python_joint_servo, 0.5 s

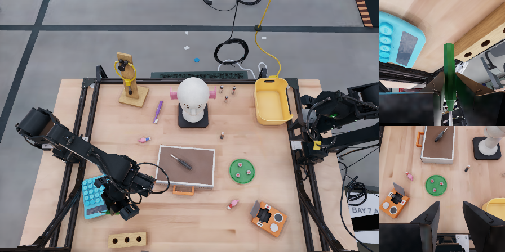R joints 3 43 73 -87 1 3, -4 -321 290, 0 54 -84, 100 -1 -1, 30. L joints -24 98 62 -58 40 -67, -218 259 109, -56 33 -76, -67 -72 18, 13. Camera -308 -17 1031, 40 2 -91, 1 -100 -1
right.servo_j([0.046, 0.757, 1.272, -1.521, 0.022, 0.054])
right.gripper.move(0.030)
left.servo_j([-0.427, 1.713, 1.076, -1.016, 0.705, -1.163])
left.gripper.move(0.013)

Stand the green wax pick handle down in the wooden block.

left.servo_j([-0.534, 1.984, 1.310, -1.103, 0.857, -1.218])
left.gripper.move(0.000)
